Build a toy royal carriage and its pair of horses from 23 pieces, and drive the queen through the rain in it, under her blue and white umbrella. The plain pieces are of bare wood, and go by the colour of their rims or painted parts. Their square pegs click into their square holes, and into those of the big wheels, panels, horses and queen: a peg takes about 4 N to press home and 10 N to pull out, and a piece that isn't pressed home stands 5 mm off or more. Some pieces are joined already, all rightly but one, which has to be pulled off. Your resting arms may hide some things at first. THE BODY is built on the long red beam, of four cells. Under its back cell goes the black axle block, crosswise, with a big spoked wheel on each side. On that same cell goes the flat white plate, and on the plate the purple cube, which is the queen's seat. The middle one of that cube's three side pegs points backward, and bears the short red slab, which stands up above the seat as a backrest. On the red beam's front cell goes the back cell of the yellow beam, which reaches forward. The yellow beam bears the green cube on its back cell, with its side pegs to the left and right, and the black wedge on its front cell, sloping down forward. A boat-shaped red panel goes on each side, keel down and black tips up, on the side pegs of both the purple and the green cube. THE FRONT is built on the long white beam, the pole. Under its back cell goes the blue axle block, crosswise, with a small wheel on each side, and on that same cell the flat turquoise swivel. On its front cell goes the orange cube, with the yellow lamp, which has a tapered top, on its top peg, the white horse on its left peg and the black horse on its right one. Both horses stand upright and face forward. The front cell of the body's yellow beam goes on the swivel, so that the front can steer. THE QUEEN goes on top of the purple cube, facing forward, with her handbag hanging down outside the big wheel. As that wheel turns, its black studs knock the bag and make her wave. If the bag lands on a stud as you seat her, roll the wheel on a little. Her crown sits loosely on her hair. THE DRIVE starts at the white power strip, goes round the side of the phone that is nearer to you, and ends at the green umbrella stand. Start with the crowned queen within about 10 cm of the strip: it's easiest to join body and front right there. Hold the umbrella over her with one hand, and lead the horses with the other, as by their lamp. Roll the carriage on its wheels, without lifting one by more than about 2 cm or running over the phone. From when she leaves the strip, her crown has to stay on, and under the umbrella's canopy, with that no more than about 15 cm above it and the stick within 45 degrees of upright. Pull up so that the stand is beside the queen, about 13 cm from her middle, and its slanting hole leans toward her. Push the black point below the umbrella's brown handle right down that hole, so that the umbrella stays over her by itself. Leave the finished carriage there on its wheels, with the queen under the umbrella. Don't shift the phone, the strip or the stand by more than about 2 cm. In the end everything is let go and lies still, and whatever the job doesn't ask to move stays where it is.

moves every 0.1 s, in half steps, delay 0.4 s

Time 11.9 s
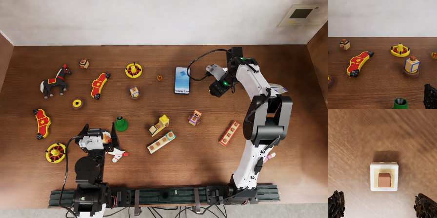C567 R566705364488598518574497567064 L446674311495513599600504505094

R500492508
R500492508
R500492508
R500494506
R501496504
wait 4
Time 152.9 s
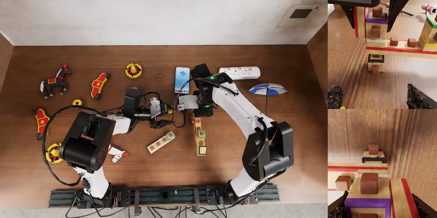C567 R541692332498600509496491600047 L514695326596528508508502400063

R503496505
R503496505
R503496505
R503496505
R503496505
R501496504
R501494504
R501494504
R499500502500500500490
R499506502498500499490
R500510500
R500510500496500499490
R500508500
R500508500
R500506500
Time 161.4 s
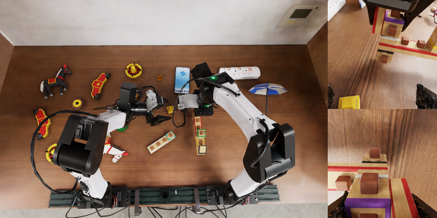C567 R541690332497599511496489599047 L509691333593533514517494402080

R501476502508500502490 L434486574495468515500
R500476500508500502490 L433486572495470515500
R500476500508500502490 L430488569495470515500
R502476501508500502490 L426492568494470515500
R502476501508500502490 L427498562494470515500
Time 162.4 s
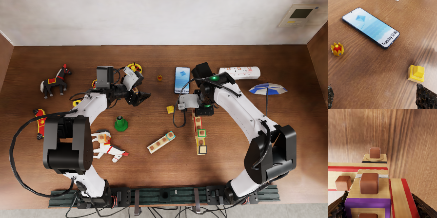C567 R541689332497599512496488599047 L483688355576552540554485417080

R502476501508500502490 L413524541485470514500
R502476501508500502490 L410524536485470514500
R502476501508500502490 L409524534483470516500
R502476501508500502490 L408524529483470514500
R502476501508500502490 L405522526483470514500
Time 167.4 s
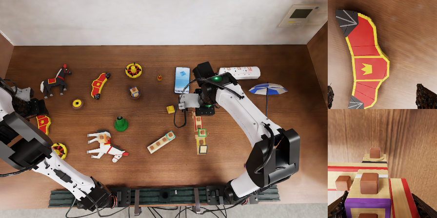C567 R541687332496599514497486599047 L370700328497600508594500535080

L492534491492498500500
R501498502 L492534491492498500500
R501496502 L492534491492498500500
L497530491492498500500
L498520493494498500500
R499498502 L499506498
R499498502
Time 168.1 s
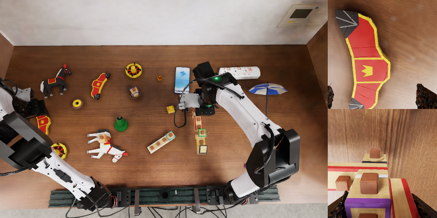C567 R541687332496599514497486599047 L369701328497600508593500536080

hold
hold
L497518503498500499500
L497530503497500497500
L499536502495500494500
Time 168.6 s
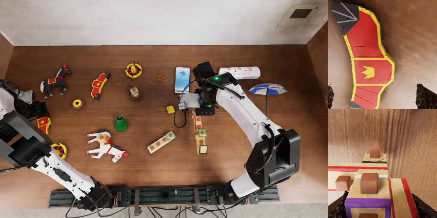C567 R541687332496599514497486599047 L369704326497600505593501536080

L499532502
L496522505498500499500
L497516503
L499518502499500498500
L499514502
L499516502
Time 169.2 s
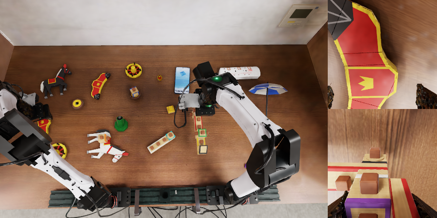C567 R541687332496599514497486599047 L369710326500600502593500536080

L499514502499502498500
L497512503
L497508503
L497502503
L494498505
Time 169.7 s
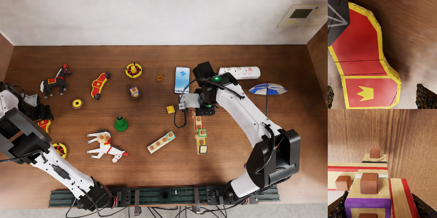C567 R541687332496599514497486599047 L369713326501600501593499537080

L494498505
L494498505
L494498505
L494498505
L494498505
L494498505
L494498505
L495498503
L497498503
L497498503
L497498503499500502460
L497498503499500502460
L499498504502500501460
L501498504502500501460
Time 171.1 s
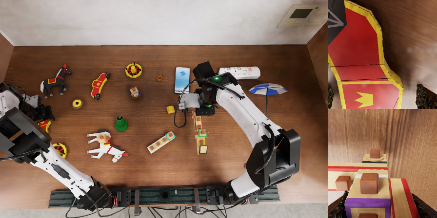C567 R541687332496599514497486599047 L369715326501600500593499537080

L501498504502500501460
L501498504502500499460
L501498504
L501498504
L501498504
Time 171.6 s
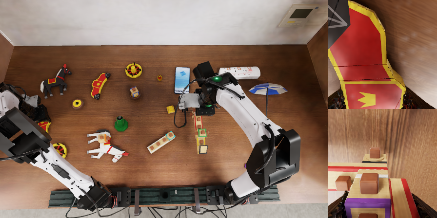C567 R541687332496599514497485599047 L369715326500600500593500537050

L501498504
L501498504
L501498504
L501498504
L501498504
L501498504
L501498504
L501498504
L501498504
L501498504
R482486499501490504490 L501470504503500503490
R461474497501478511490 L501442504507500506490
R451468496502470513490 L515420513510510507490
R443470489501466517490 L528396525516520509490
R444474485501466517490 L535380531521526513490
R442470483501466519490 L552380536523534513490
R441468481501464519490 L569394533520540510490
R444470484501468517490 L568418522515536506490
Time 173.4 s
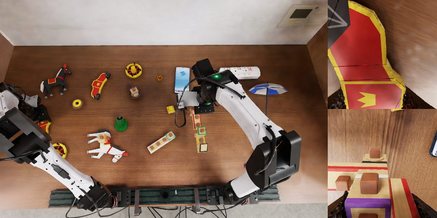C567 R536682333491598516487483598047 L369712326501600501593499535050

R443468481501466517490 L572426519515538506490
R442466477501464519490 L577426514517540507490
R448470478501468517490 L569430514517536507490
R448470478501468519490 L572426517518540510490
R447466476501466519490 L577428516520542510490
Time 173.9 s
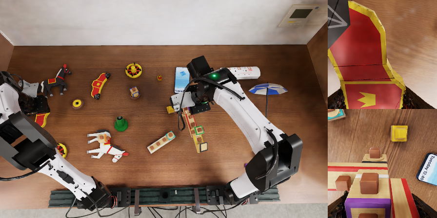C567 R529677331481597515472480594047 L377696332496599513598502519050

R452472478501472517490 L570440510516536509490
R456476479502474515490 L574436509518538510490
R461480478500476515490 L579436507520542510490
R468482482499480512490 L570446504516536509490
R477488485497486510490 L574444503520538510490
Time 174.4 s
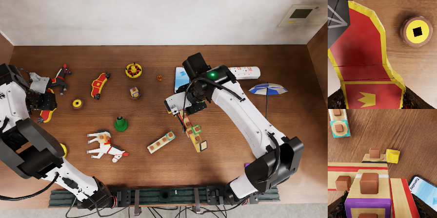C567 R521670328471595512457475587047 L388687335496597523600504497050

R483496489498492508490 L582444499521542513490
R484500489498494506490 L571454494516534509490
R486500490496496505490 L576448495518538510490
R486500490496496505490 L581450495519542512490
R486502492496496505490 L569462491516534509490
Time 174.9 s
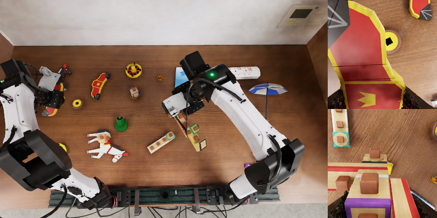C567 R517667326465593511449472581047 L400679337497594533597511477050

R488502492496496505490 L574458490518538510490
R488502492496496505490 L579460486519540512490
R488502492496496505490 L595458482523548513490
R488502492496496505490 L599454481527552514490
R488502492496496505490 L597458476527552516490
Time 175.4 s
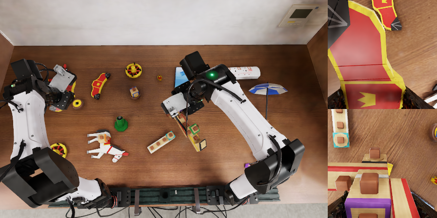C567 R517667326465593511449471581047 L411672337500590543589519459050

R488502492496496505490 L595464474525552516490
R492502493 L594470471525550516490
R495502496 L592472471525550516490
R496504499 L591476466525550516490
R498504499 L590480464527550516490
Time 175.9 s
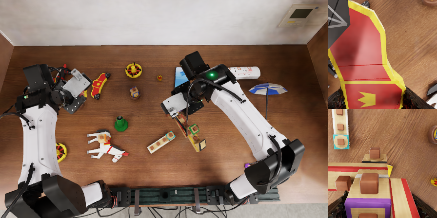C567 R516666326463593510449471581047 L427666335506583555572534440050

R498504499 L587484461527550516490
R498504499 L585486460527550516490
R498504499 L583488460528548517490
R498504499 L581492457528548517490
R498504499 L580496455528548517490
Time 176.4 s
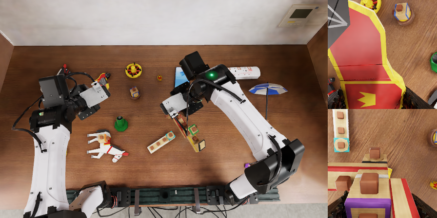C567 R515666325462592509448471581047 L442662331516575565548551429050

R498504499 L578498454528548517490
R500504500 L576500454528546517490
R500504500 L574502453528546517490
R500504500 L572504453528546517490
R500504500 L570508452530546517490
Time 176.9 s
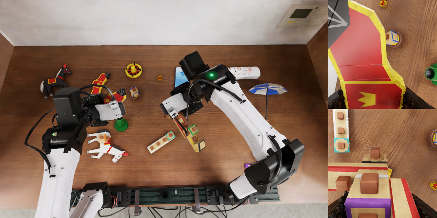C567 R515666325462592509448471580047 L456660325529564571521568430050

R500504500 L570510452531544515490
R500504500 L569512450531544515490
R500504500 L567514449531542515490
R500504500 L565516450533542516490
R500504500 L565518450533540514490
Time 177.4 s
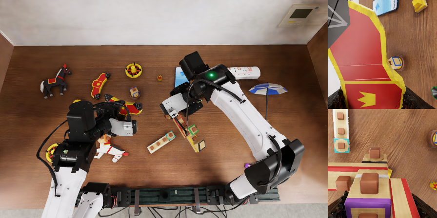C567 R515666325462592509448471580047 L470660319544553573495582443050

R500504500 L565520450533540514490
R500504500 L565522450536538513490
R502504501 L566524453536536513490
R500504500 L567528455534532512490
R500504500 L563530462530526511490
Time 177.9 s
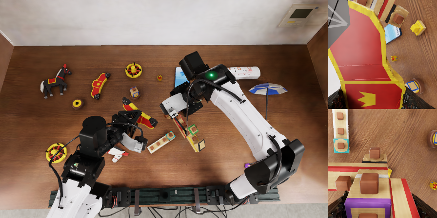C567 R515666325462592509448471580047 L483662312559541569475591467050

R500504500 L550530471524518509490
R500504500 L540530485515508506490
R500504500 L533532495508502507490
R500504500 L527528500505500506490
R500504500 L519526499
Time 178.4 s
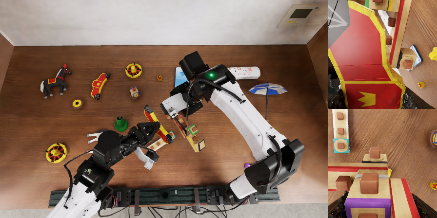C567 R515666325462592509448471580047 L498663304575526560467595499050

R502504501 L513520498
R500504500 L509518498
R500504500 L508518502
L508516502
R501504498 L510516503
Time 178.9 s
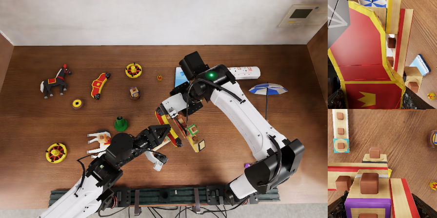C567 R515666325462592509448471580047 L506667304578525558465594506050

R500504500 L508510500
R501504498 L503506497
R502504499 L499500496
R502504499 L500498494
R502504501 L500498494
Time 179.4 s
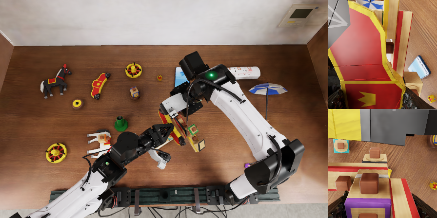C567 R515666325462592509448471580047 L509669306577526558464593505050

R502504499 L500498494
R502504499 L500498494
R502504499 L500498494
R502504499 L500498494
R502504499 L500498494
R502504499 L500498494
R502504499 L497498495
L497500497
L497500497
L497502497
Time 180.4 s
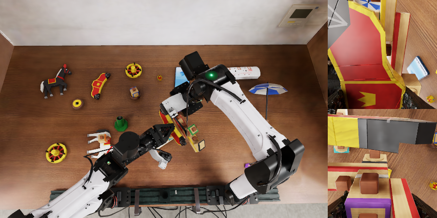C567 R515666325462592509448471580047 L510670306577527558463593505050

L497504495
L497504495
R493502496501502496490 L499506498
R485502494 L498510499499498504490
R485502494 L498512499
R489502495502504494490 L499514498496498505490
R491504495502506492490 L497516497496498507490
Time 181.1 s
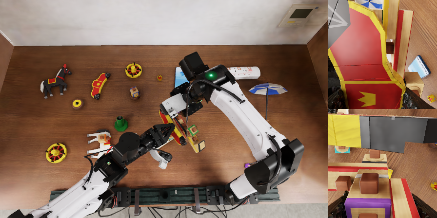C567 R515667325462592508448471580047 L510669306576526559464593506050

R491504495502506492490 L497518497496500507490
R491504495503506490490 L496514499496500505490
R491504495503506490490 L496512499496498505490
R494504498504506493490 L496512499
R499502504504506495490 L498508499
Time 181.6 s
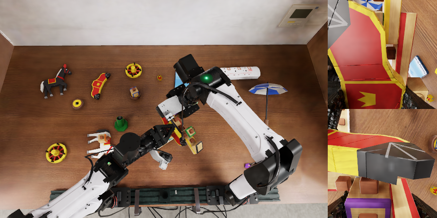C567 R512667323463593508447472580047 L510670305576528559462593505050

R503502505502506494490 L498504499
R503500503501506496490 L501504498
R503500503501504496490 L501504498
R503500503 L500504500
R503500503 L498504499
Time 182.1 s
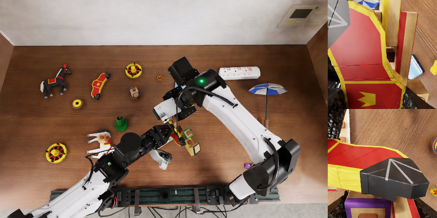C567 R510667322465593509447472580047 L509671306574530560461592503050

R503500503 L498504499
R503500503 L500504500
L500504500
L500504500
L498504499
L498504499
R498496501
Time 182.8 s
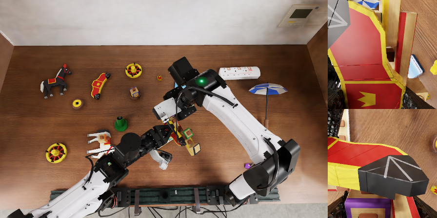C567 R510667322466594510448472581047 L509671305574530560461592503050

R498496501
R497496503
R497496503
R497496503
R498494501
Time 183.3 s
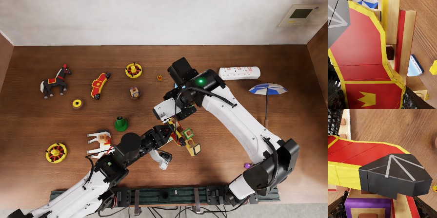C567 R511668322468594510448473581047 L509672305574530560460592503050

R498494501
R498494501 L503500497498502499490
R497494503 L504502495497502497490
R497494503 L504500495
R498494501 L504500495
R498494501 L504500495
R499494504 L504500495
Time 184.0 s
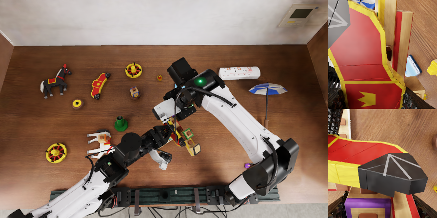C567 R511668322468594510448474581047 L509672305574531560459591502050

R499494504 L504500495
R499494504 L504500495
R499494504 L503500497
R499494504 L503502497
R499494502 L503502497
R499496502 L501502496
L501502496
L501502496
L501502496
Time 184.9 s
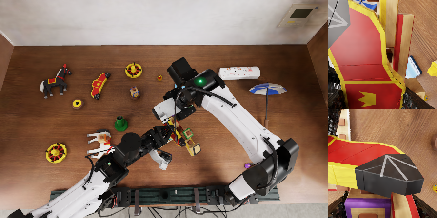C567 R510668322468594510448473581047 L509672305574531559460592502050

L500500500
L499498504502498501490
L496498505
L496498505
L496498505
L496498505
L496498505
L496498505
L496498505
L496498505
L496498505
L496498505
L499498504
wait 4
R496500499499500502490
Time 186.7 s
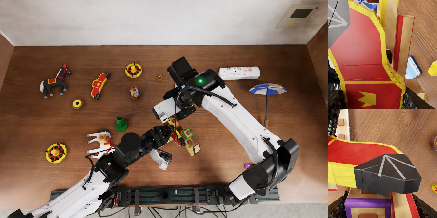C567 R510667322467594510448473581047 L509672305574531559461592502050

R493498496499498504490
R489498495496498505490
R488498492496498507490
R488498492496498507490
R488498492496496507490
R490500493496498505490
R493500496
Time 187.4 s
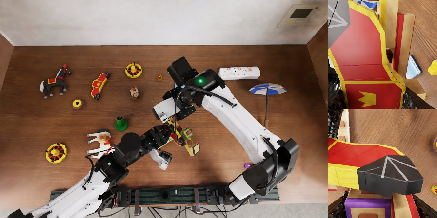C567 R510667322466594510448473581047 L509672305574531560460592502050

R495500496
R494500498
R495500496
R494500498
R494500498
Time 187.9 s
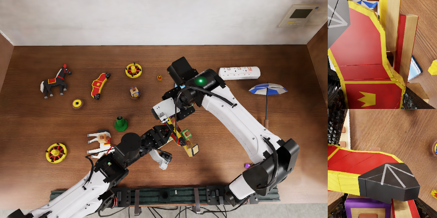C567 R509667321464593508448473581047 L509672305574531560460592502050

R494500498
R494500498
R494500498
R494500498
R495500496
R497500497
R496500499
hold
R498500499
hold
R496500499
R495500496
R495500496497498503490
R495498496
R494498498
R497498497
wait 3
R495498496497500503490
R488498490494498507490
R483494487493498510490
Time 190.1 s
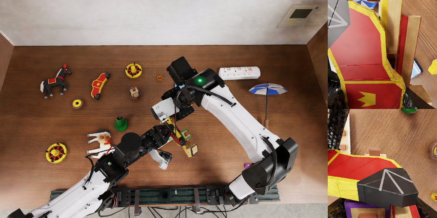C567 R508667321462592506448473581047 L509672306574531560460592502050

R478492481490498514490 L502502499
R477490479488496513490
R473490478487496515490
R474490476487498515490
R474490476487498515490 L502504499
R476490476488498513490 L501504498
R476490476488498513490 L501504498
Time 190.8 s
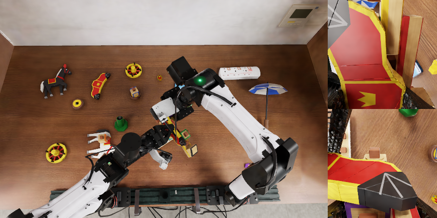C567 R507667320461592505448473581047 L509672306574530560460592502050

R476490476488498513490 L501504498
R476490476488498513490 L501504498
R480492482490498512490 L501504498
R486494485493498508490
R485494487493498508490
R488496490496500507490 L501502498
R492498493496500505490
R492498493
R492498493
R492498493
R492498493
R492498493
R492498493
R492498493
R492498491
R493498494
R493498494
R493498494
R493498494
R493498494
R497500497498500501490 L501502498500500500533
R499502502500500500490 L501502498500500500533
L500502500500500500525
L496512501
R504498501 L496512501
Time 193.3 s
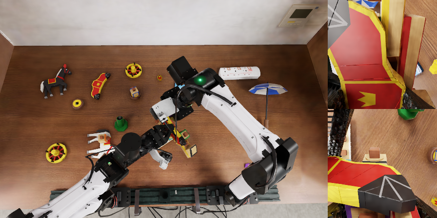C567 R506666320459591504448473581047 L509672306574530560460592503053

R504498501 L496512501
R504498501 L496512501
R504498501 L496514501
R504498501 L496512501
R504498501 L496512501
R504498501 L496512501
R504498501 L496512501
R504498501 L496512501
R504498501 L496512501
L496512501
L476504482497500503500
L456494466494500505500
R505500504 L445492475488492499500
R517504513509502490490 L446482501489482488500
R520506516510502488490 L448502522477472487500
R522506517510502486490 L450512529471468485500
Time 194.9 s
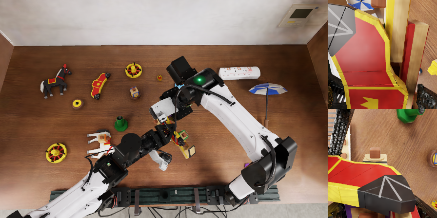C567 R505666319456590501448474582047 L507673303573534559458591500081

R522506517510502486490 L449512531470466481500
R520506518512502489490 L450508529471464479500
R519504520512502489490 L450510527469464478500
R519506520512502489490 L450510527469464478500
R519506520512502489490 L451504525471462477500
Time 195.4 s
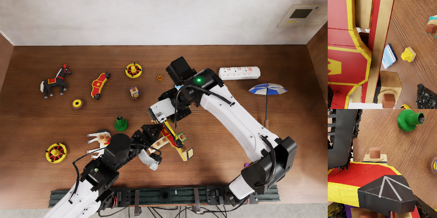C567 R504666317454589498449475582047 L496675304565542564461590481081

R519506520512502487490 L451500523474462476500
R521506521512502487490 L453494524476462474500
R521506521512502487490 L453492526476460474500
R521506521512502487490 L454488522478460475500
R521506521512502487490 L454484522481460473500
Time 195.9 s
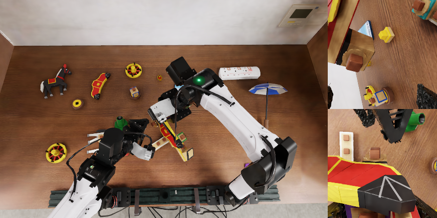C567 R504666317454589498449475582047 L485682308552552568478585452081

R521506521512502487490 L453486519483460474500
R519506520512502489490 L453486519483458474500
R518504518511502491490 L455484518485458475500
R514504515509502492490 L455484518485458473500
R513504514508502494490 L454482516487458473500
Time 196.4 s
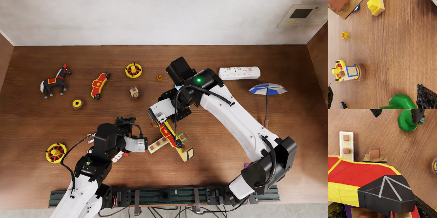C567 R504666317455589499449475582047 L474688311539562568503573432081

R511502512508500494490 L452484513487458473500
R511502512508500494490 L455482512487458473500
R511502512508500494490 L455482512486456475500
R511502512507500496490 L457482510488456476500
R509502511506500495490 L457480510490456476500
